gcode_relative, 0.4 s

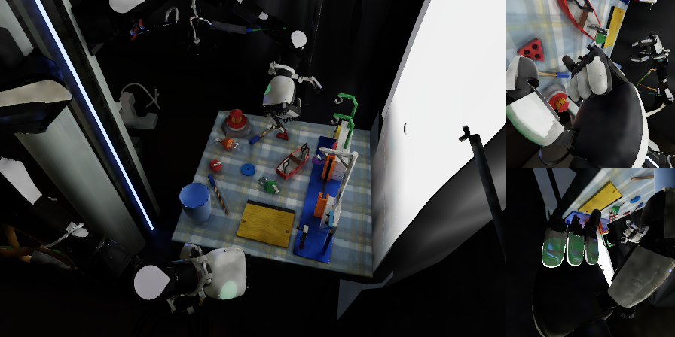R 350 -300 113, -34 83 -45, -92 -18 36, 66, tips 47 123 71, 58 37 85, 27 85 -4, 45 78 -12, 57 81 -32. L 446 185 66, -14 -2 -99, -20 -98 5, 44, tips 36 -109 74, 40 -42 81, 18 -76 6, 34 -76 -8, 48 -75 -21. Camera 505 -573 815, -13 59 -79, 98 21 0

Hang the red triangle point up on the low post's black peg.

T1 G91 G1 X0.0 Y0.0 Z0.0 A0.0 B0.0 C0.0 S70.8
T2 G91 G1 X-2.8 Y4.5 Z-12.1 A3.0 B5.6 C1.7 S50.9
T2 M100 (index) 0.0 0.9 0.2
